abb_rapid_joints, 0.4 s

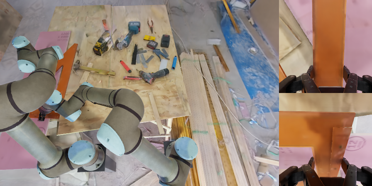R joints 150 -47 79 -158 -76 -23, 255 576 118, 6 62 -78, -100 5 -4, 65. L joints 110 -68 93 -118 -89 50, 546 604 129, 4 4 -100, 50 86 6, 67. Camera -139 -20 1036, 49 -2 -87, -4 -100 0
T_ROB_R: MoveAbsJ [150.2,-47.5,78.7,-157.9,-75.7,-22.6], vmax, fine, tool0;
T_ROB_R: g_MoveTo 64.5;
T_ROB_L: MoveAbsJ [109.7,-68.0,92.5,-117.8,-89.4,50.5], vmax, fine, tool0;
T_ROB_L: g_MoveTo 66.8;

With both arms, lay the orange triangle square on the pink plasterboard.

T_ROB_R: MoveAbsJ [151.3,-44.4,74.2,-156.0,-75.9,-22.0], vmax, fine, tool0;
T_ROB_R: g_MoveTo 24.5;
T_ROB_L: MoveAbsJ [112.2,-66.2,91.7,-118.6,-89.5,52.3], vmax, fine, tool0;
T_ROB_L: g_MoveTo 26.0;
